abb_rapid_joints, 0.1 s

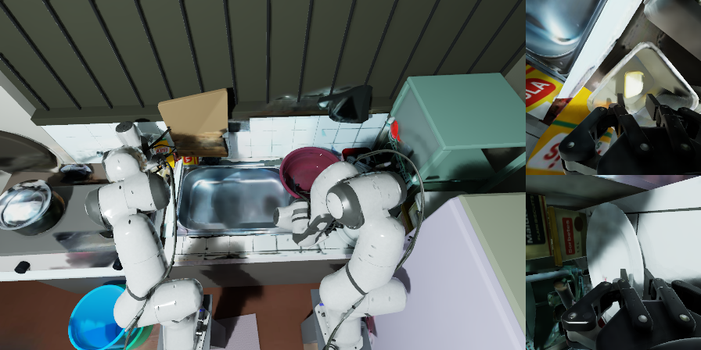R joints -4 23 25 -148 -70 107 80, 334 -366 129, 2 -87 -50, -4 50 -87, 28. L joints 10 34 10 -98 -10 135 -9, 655 516 190, 7 -1 -100, -53 85 -4, 40. Camera -145 -4 1338, 54 -2 -84, -4 -100 -1
T_ROB_R: MoveAbsJ [-4.1,23.1,25.1,-148.3,-70.1,107.3,79.7], vmax, fine, tool0;
T_ROB_R: g_MoveTo 28.3;
T_ROB_L: MoveAbsJ [9.6,34.2,9.7,-98.2,-9.9,135.5,-9.1], vmax, fine, tool0;
T_ROB_L: g_MoveTo 39.5;

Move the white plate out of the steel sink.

T_ROB_R: MoveAbsJ [-4.5,14.7,30.0,-151.4,-62.5,110.9,75.9], vmax, fine, tool0;
T_ROB_R: g_MoveTo 27.8;
T_ROB_L: MoveAbsJ [8.7,27.3,11.1,-98.8,-7.5,128.0,-10.4], vmax, fine, tool0;
T_ROB_L: g_MoveTo 38.4;
